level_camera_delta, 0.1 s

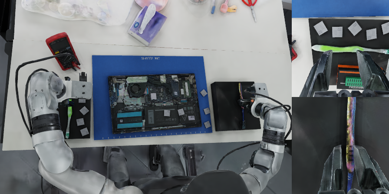R 547 801 167, -5 91 41, 100 3 5, 14. L -93 733 142, 25 97 -1, 3 -2 -100, 34. Camera 858, 19 96 20, 98 -19 0

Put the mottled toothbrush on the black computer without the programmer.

R504505500501500499486 L500500500500500500501
